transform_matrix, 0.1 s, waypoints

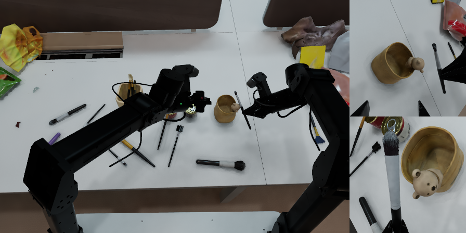R 370 -226 127, 8 69 -72, 58 -62 -52, 7. L 387 -77 175, 42 -69 -60, -39 -73 57, 41. Camera -10 7 849, 45 0 -89, -1 -100 0
right matrix: 0.810 0.580 0.083 0.370 0.376 -0.623 0.686 -0.226 0.450 -0.524 -0.723 0.127; gripper: 0.007
left matrix: 0.822 -0.389 0.416 0.387 0.004 -0.726 -0.687 -0.077 0.569 0.567 -0.596 0.175; gripper: 0.041

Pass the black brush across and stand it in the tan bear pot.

right matrix: 0.630 0.776 -0.020 0.368 0.478 -0.368 0.797 -0.212 0.612 -0.512 -0.603 0.135; gripper: 0.000
left matrix: 0.840 -0.389 0.379 0.382 0.022 -0.673 -0.739 -0.127 0.542 0.629 -0.557 0.180; gripper: 0.043
